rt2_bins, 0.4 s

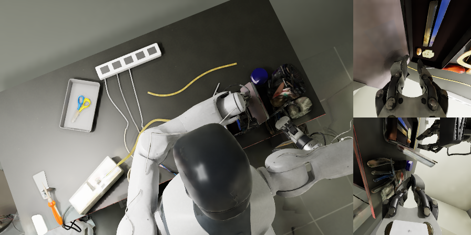R 181 -389 104, 89 28 -36, 30 22 93, 0. L 319 -284 72, 15 -38 -91, 4 92 -38, 20. Camera 48 104 1800, 18 -7 -98, -39 -92 0

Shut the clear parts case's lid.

0 136 128 129 128 129 128 255 127 134 129 128 131 132 216
